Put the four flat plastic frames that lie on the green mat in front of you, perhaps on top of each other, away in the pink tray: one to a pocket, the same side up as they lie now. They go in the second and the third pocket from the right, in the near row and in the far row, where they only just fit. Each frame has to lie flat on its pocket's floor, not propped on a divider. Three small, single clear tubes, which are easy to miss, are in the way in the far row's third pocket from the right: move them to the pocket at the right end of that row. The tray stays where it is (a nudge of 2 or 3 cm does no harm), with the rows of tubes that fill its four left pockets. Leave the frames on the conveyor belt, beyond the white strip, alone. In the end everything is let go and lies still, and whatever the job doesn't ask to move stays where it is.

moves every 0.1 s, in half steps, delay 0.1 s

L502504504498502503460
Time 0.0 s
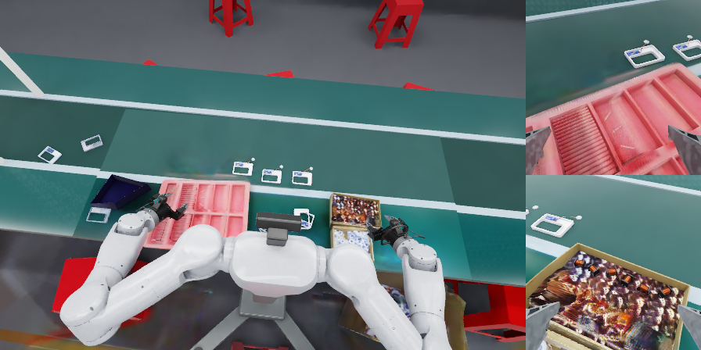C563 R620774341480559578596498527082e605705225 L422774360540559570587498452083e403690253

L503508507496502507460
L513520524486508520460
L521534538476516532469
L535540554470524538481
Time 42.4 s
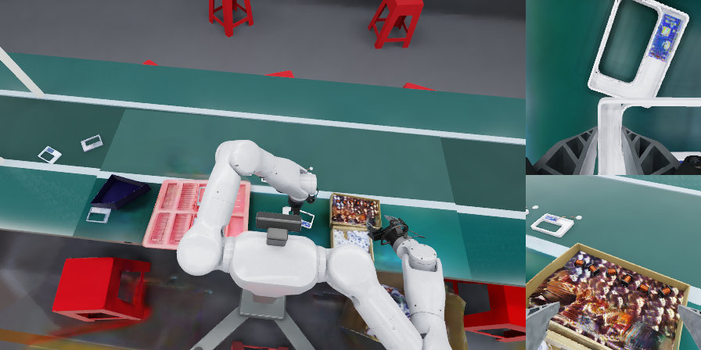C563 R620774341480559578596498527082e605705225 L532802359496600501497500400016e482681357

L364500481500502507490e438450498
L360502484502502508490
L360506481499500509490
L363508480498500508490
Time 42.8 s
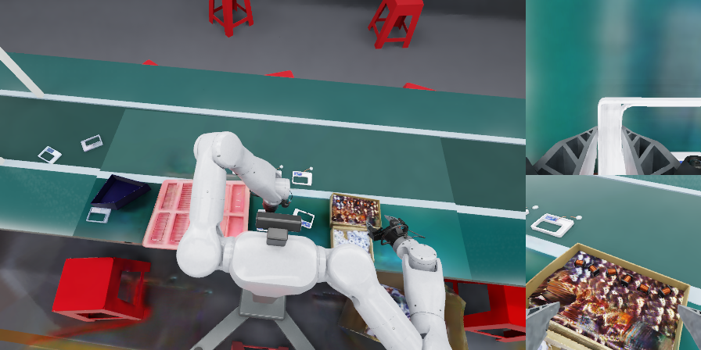C563 R620774341480559578596498527082e605705225 L504803355491600501495500400016e469673357

L363508480500500507490
L364508478500500507490
L363510476498500508490e418492488
L372510479499500506490e422496486
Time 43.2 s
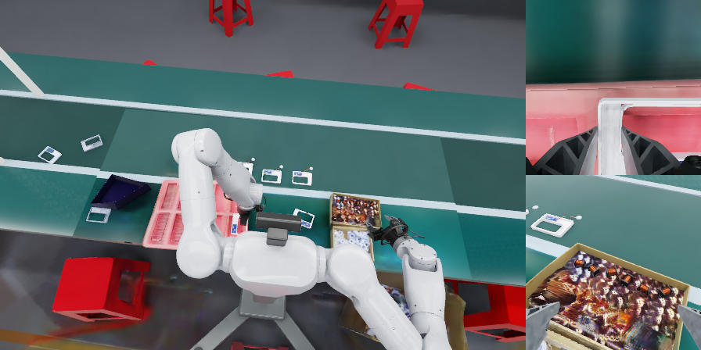C563 R620774341480559578596498527082e605705225 L476805352486599502492501400016e455669355

L382508478499498506490
L418504485
L450502491
L479502497
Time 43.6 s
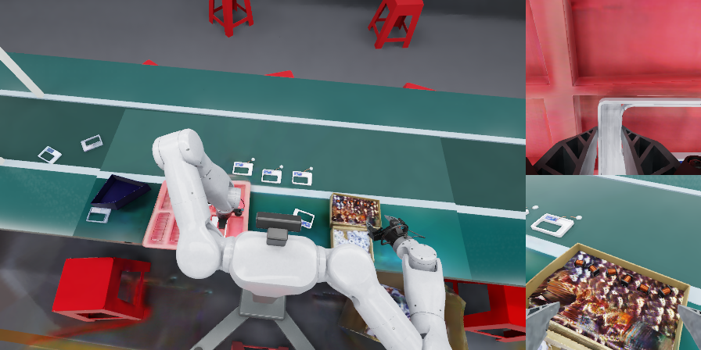C563 R620774341480559578596498527082e605705225 L459806349483599501493500400016e446668353

L494500499
hold
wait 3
L502504501501500503490
L503506499
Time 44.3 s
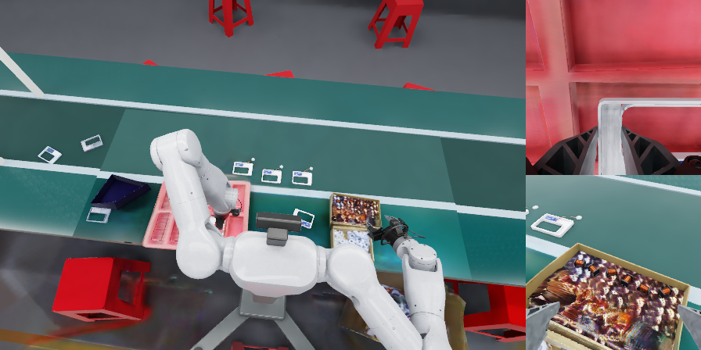C563 R620774341480559578596498527082e605705225 L458806348483598501494500400016e445669353

L503504502
L501506503
L501508503
L500508500
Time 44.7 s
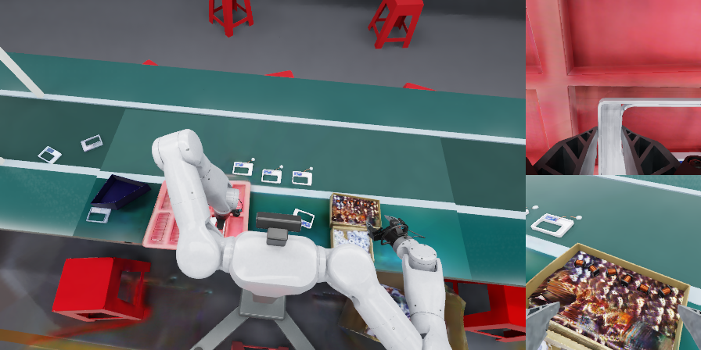C563 R620774341480559578596498527082e605705225 L458808348482598501493500400016e445670353

L502506501
L502508501
L503508502
L502508501
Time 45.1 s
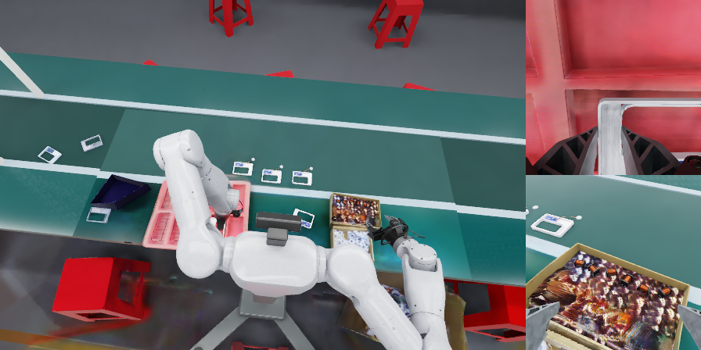C563 R620774341480559578596498527082e605705225 L458809348482598501493500400016e446671354

L503508502
L506508501
L504504500
L502504501500500496490
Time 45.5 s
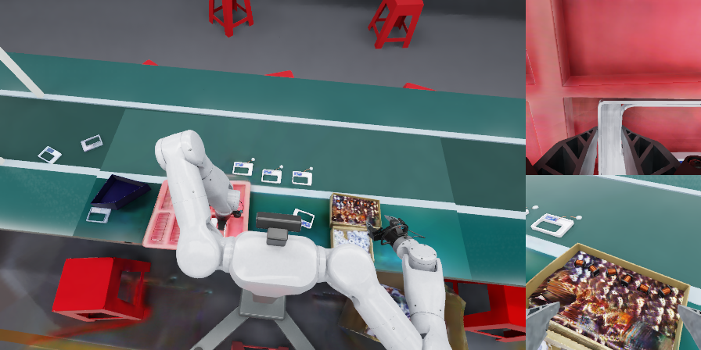C563 R620774341480559578596498527082e605705225 L459810348482598501493500400016e446673355

L502508501501500491490
L500506500501500491490
L497506501501500487490
L496506500502500480490
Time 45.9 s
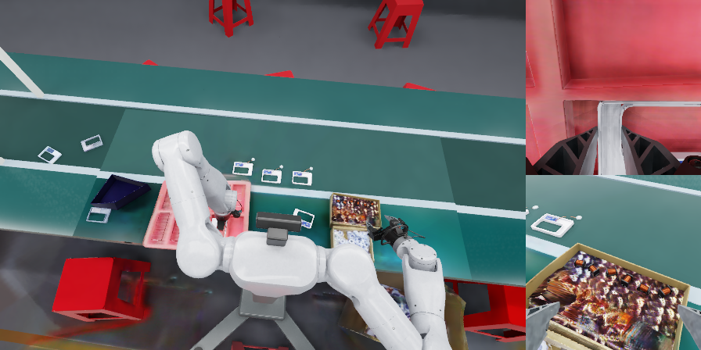C563 R620774341480559578596498527082e605705225 L460812349491600502492502400016e443673354

L495504497503498488490
L493504496500498493490
L497506498499500490490
L493504500500498493490
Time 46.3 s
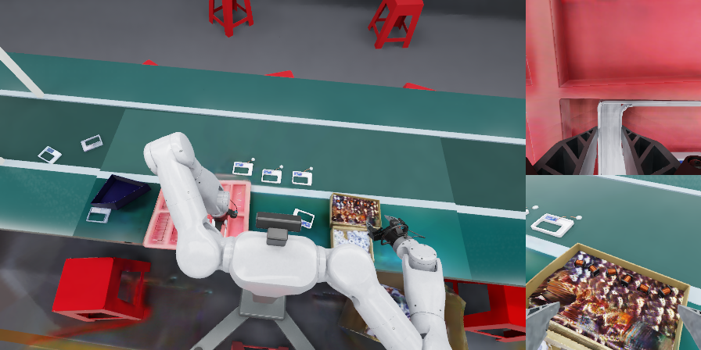C563 R620774341480559578596498527082e605705225 L459813348500600503492503400016e438673352

L495502501
L496500502
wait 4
L500500500500500500514
L500500500500500500513
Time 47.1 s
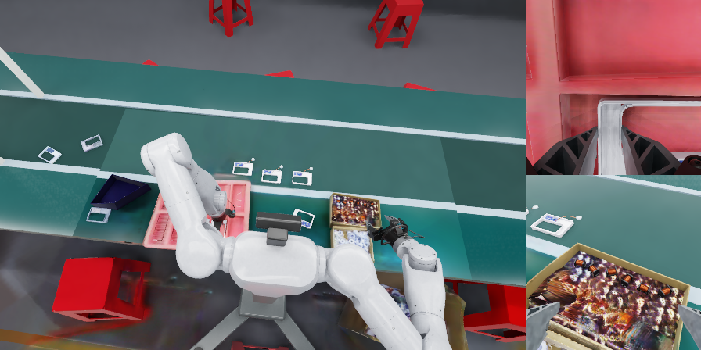C563 R620774341480559578596498527082e605705225 L459813349501600503493503400017e437673352

L500494500500500500510
L500490500
L504470498500502500500
L508452498500504500500
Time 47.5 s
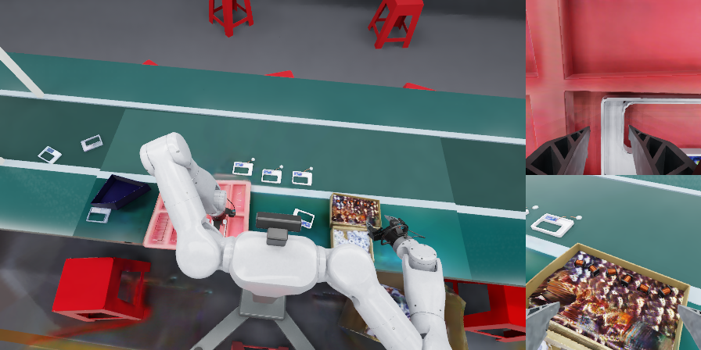C563 R620774341480559578596498527082e605705225 L459810349501600502493503400027e438670351

L536448506500524500500
L565454509502542501500
L601472514502560501500
L626488513499574502500
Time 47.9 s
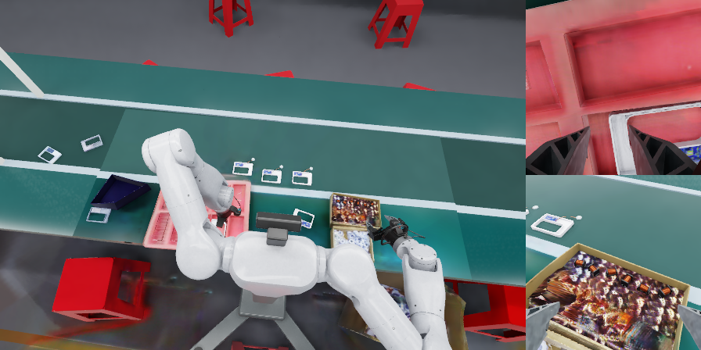C563 R620774341480559578596498527082e605705225 L471801350501600502466502406027e447663350

L634498513501580503500e606508522
L637500513501582503500e604514514
L637500513500580500500
L639500514498580499500
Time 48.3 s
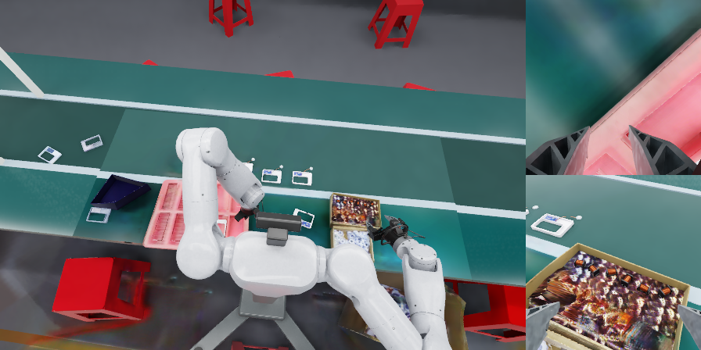C563 R620774341480559578596498527082e605705225 L498801354500600502419501441027e469664352

L637502513499580502500
L639502514502580501500
L638502511500580500500e571536494
L636502510500578500500e554548500
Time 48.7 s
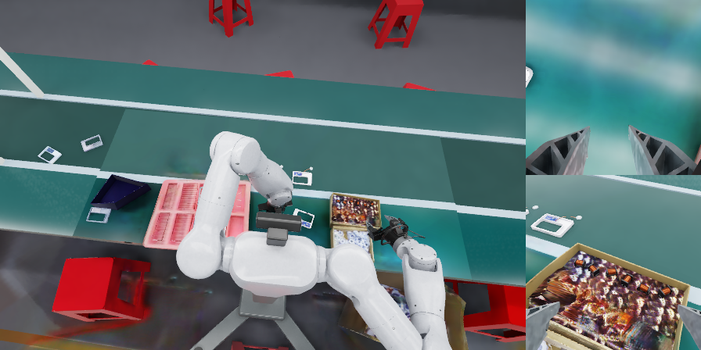C563 R620774341480559578596498527082e605705225 L525801357499600501400499498027e488668350

L618502506497562498500
L597502502497550498500
L557502502500530500500e508538510
L528502496500512500500e483534520
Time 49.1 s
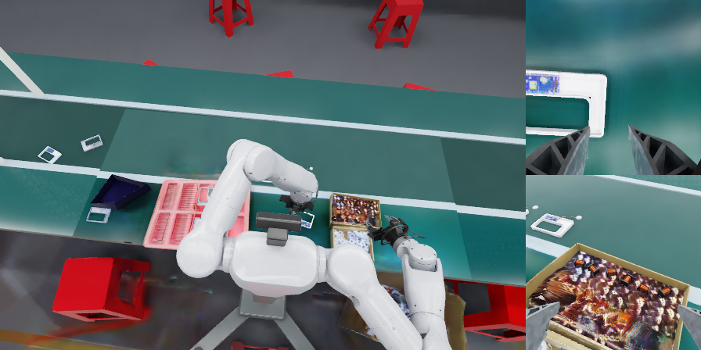C563 R620774341480559578596498527082e605705225 L544801359498600501406498535027e495675350

L513502489
L506500494
L503500495
L503500495
